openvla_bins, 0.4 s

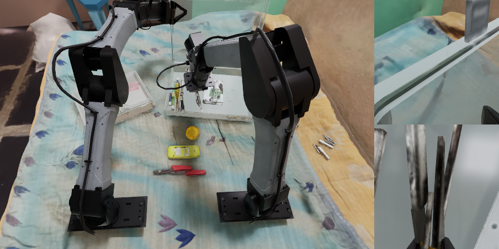R 35 -147 710, -9 18 98, 97 -19 13, 14. L -33 -425 644, 77 -36 53, 63 58 -52, 61. Camera 603, 1 -49 -87

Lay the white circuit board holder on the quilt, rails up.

128 128 128 128 128 128 0 128 128 128 128 128 128 157
